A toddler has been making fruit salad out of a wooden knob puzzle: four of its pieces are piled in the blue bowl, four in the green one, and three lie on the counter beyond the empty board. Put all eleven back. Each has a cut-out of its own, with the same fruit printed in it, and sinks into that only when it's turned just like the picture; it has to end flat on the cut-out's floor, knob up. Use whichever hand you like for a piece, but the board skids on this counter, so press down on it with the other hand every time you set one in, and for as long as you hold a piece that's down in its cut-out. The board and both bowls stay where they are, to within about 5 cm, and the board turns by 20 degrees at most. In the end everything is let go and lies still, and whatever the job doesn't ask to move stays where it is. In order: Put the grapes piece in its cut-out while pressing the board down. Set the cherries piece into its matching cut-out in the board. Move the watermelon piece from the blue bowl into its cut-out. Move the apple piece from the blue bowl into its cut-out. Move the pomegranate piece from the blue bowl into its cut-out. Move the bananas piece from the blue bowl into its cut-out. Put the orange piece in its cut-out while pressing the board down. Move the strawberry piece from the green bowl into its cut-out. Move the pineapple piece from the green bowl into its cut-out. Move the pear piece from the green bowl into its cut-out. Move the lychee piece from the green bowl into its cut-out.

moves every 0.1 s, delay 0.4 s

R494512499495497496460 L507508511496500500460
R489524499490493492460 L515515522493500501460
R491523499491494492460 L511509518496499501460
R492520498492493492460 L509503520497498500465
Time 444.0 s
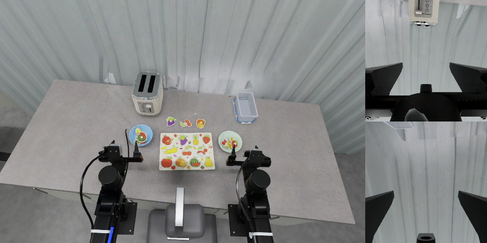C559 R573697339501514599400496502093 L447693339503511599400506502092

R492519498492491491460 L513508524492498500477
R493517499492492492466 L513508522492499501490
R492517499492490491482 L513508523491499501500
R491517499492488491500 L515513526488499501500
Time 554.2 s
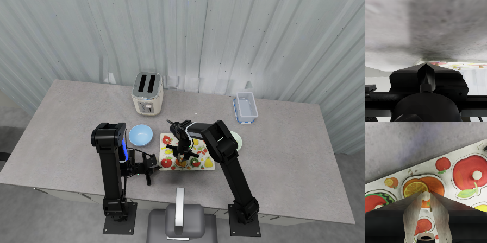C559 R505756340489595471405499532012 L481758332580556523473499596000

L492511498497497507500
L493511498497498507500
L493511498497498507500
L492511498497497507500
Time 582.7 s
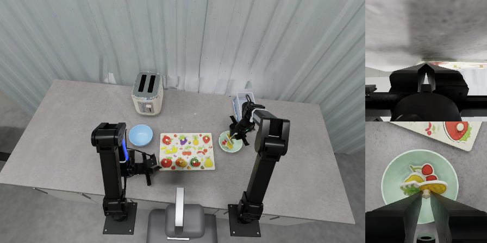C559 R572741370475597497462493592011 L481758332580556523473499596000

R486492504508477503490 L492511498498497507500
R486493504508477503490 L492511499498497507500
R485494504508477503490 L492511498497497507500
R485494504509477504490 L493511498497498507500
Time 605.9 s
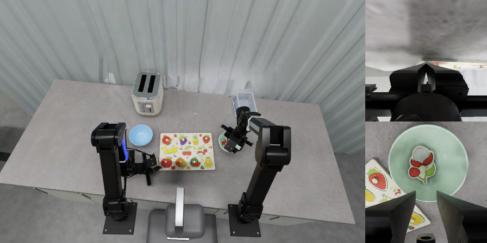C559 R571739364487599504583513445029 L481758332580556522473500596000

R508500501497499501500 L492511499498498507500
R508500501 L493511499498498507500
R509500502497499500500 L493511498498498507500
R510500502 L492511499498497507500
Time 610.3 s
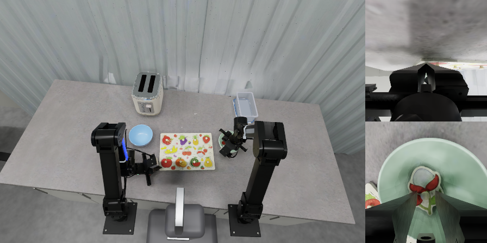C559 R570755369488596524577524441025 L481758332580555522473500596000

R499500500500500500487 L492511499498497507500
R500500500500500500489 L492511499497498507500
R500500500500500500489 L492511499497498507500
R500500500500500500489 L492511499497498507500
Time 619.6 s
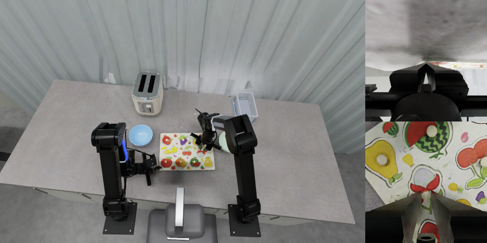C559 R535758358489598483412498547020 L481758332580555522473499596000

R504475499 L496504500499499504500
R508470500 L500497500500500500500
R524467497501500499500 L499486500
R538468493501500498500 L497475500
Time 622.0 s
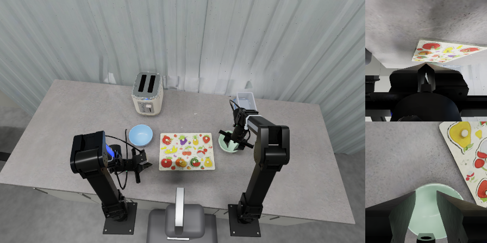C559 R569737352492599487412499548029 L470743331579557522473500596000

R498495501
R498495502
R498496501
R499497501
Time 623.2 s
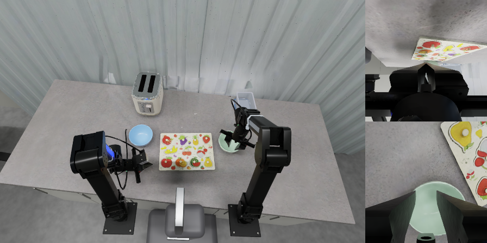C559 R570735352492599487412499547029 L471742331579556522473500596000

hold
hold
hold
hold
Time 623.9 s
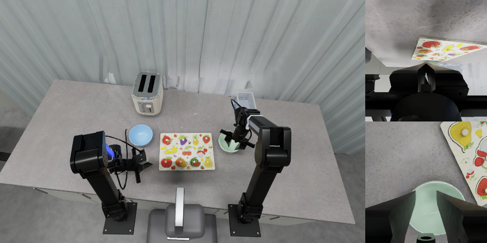C559 R570735352492599488412499547029 L471742331579556522473500596000

done
